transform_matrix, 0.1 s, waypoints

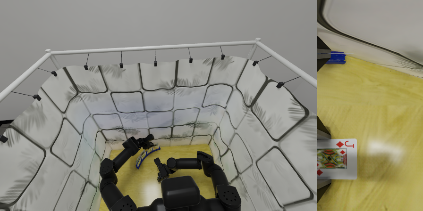R 306 42 7, 0 0 -100, 38 -93 0, 63. L 574 117 117, 26 -56 -78, -96 -26 -13, 1. Camera -64 75 1297, 70 -4 -72, -9 -100 -3
right matrix: 0.925 0.379 0.002 0.306 0.379 -0.925 0.000 0.042 0.002 0.001 -1.000 0.007; gripper: 0.063
left matrix: 0.135 -0.956 0.261 0.574 -0.783 -0.264 -0.562 0.117 0.607 -0.128 -0.785 0.117; gripper: 0.001

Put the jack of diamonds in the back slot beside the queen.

right matrix: 0.928 0.371 0.010 0.305 0.371 -0.928 -0.001 0.032 0.009 0.004 -1.000 0.027; gripper: 0.058
left matrix: 0.134 -0.956 0.261 0.573 -0.784 -0.263 -0.563 0.117 0.607 -0.129 -0.784 0.112; gripper: 0.000
